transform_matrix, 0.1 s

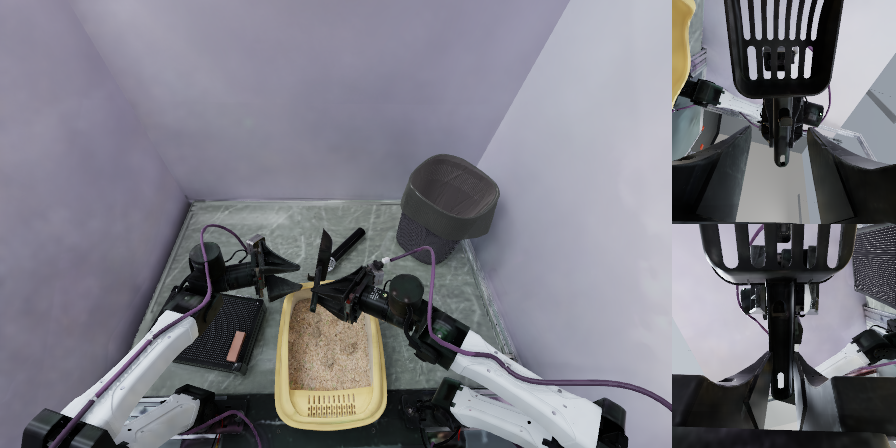R 191 12 331, 50 85 -18, -32 -1 -95, 22. L 239 69 312, 25 -96 -9, 34 0 94, 55. Camera -50 -2 858, 63 -4 -78, -3 -100 3
right matrix: 0.809 -0.316 0.496 0.191 -0.526 -0.012 0.850 0.012 -0.262 -0.949 -0.176 0.331; gripper: 0.022
left matrix: 0.907 0.337 0.253 0.239 0.269 -0.001 -0.963 0.069 -0.324 0.942 -0.092 0.312; gripper: 0.055

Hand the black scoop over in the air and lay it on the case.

right matrix: 0.808 -0.316 0.496 0.191 -0.527 -0.012 0.850 0.012 -0.263 -0.949 -0.177 0.331; gripper: 0.000
left matrix: 0.908 0.333 0.255 0.239 0.270 0.001 -0.963 0.066 -0.321 0.943 -0.090 0.312
